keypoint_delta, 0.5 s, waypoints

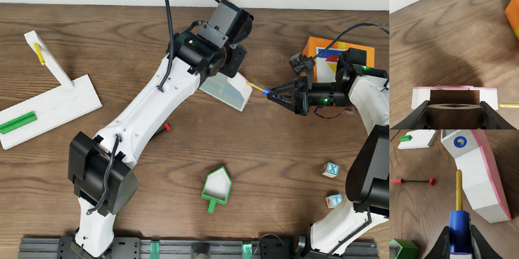R 210 738 350, -86 46 21, 45 50 74, 16. L 89 660 418, 31 79 53, 86 0 -51, 40. Camera 892, 2 95 33, 100 -2 0

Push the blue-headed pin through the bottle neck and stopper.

R483499517504501514490486491 L500500500465500520534500479
